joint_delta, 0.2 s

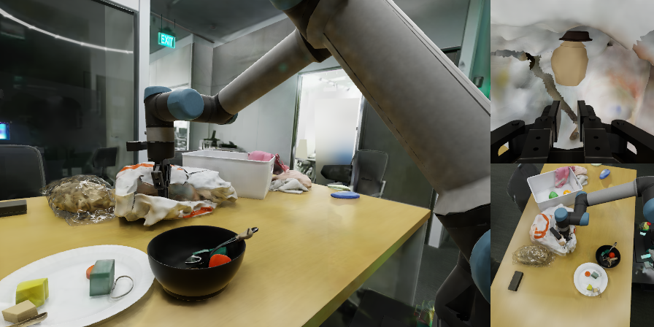R joints -182 -50 77 -113 -92 -46, 711 94 73, -7 -3 -100, 69 -72 -2, 17. Camera 103 481 271, 62 -77 -13, -77 -63 7

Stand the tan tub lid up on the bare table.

R510505470512499544540
